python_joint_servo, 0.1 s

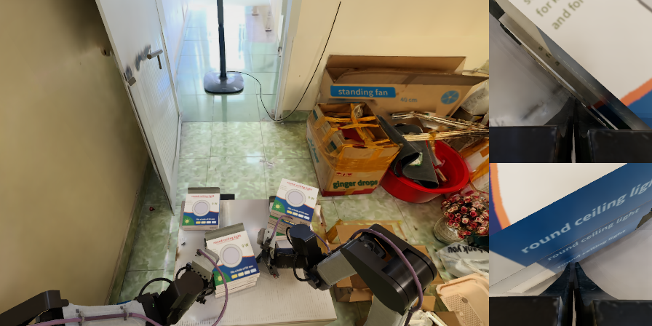R joints 32 106 25 50 -45 -14, 231 -27 19, 14 92 -36, 97 -20 -14, 0. L joints -58 74 9 29 -23 -13, 199 110 22, 73 -42 -54, -52 -86 -4, 0. Camera -60 16 835, 66 -2 -75, -1 -100 2
right.servo_j([0.566, 1.845, 0.442, 0.872, -0.782, -0.245])
right.gripper.move(0.000)
left.servo_j([-1.005, 1.290, 0.164, 0.503, -0.405, -0.225])
left.gripper.move(0.000)

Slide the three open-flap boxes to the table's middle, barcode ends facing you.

right.servo_j([0.545, 1.808, 0.373, 1.051, -0.726, -0.193])
left.servo_j([-0.898, 1.349, 0.198, 0.676, -0.123, -0.084])
